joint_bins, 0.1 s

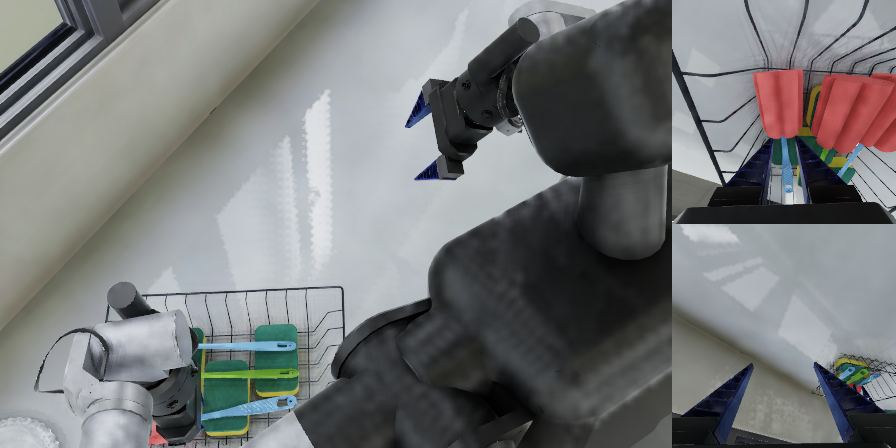R joints -49 -51 33 -129 -57 87 91, 379 -80 203, 34 26 -90, -89 39 -23, 90. L joints 1 80 -16 -110 77 69 3, 232 394 45, -2 -5 -100, 91 -42 0, 34. Camera -130 373 1070, 45 -27 -85, -52 -86 0

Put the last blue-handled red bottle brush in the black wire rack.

128 128 128 128 128 128 128 224 129 128 129 128 128 129 128 85
